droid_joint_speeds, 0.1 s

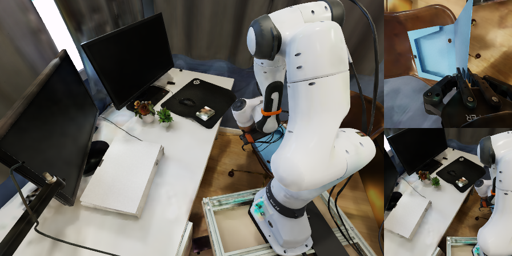R joints 9 36 -21 -138 -88 164 80, 394 -135 -56, 4 -47 -88, -1 88 -47, 18. Camera -159 353 733, 67 -13 -73, -20 -98 0

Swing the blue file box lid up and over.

[0.00, 0.00, -0.02, -0.01, -0.06, 0.05, 0.06, 1.00]
